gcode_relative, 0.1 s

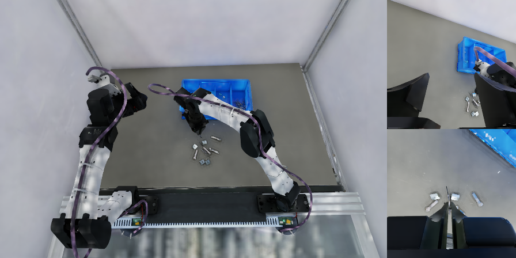R 312 32 72, 15 7 -99, 47 -88 1, 4. L 332 267 300, 92 -14 -37, 2 -92 39, 84. Camera -149 21 952, 47 3 -88, -1 -100 -4

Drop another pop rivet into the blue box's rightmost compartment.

T1 G91 G1 X0.0 Y0.0 Z0.0 A0.0 B0.0 C0.0 S0.0
T2 G91 G1 X0.0 Y0.0 Z0.0 A0.0 B0.0 C0.0 S84.4
